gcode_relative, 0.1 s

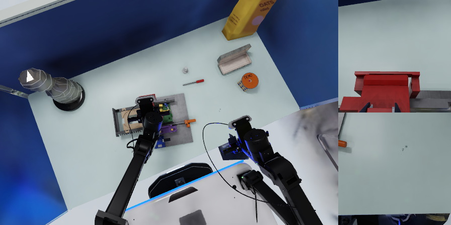R 222 -282 196, 48 -1 -88, -1 -100 0, 35. L 472 -11 120, 77 -16 -61, -21 -98 0, 20. Camera 284 -35 968, 14 -6 -99, -37 -93 0

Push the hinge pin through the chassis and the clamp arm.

T1 G91 G1 X0.0 Y0.0 Z0.0 A0.0 B0.0 C0.0 S35.4
T2 G91 G1 X0.3 Y-2.0 Z2.0 A-0.1 B-0.3 C0.1 S0.0
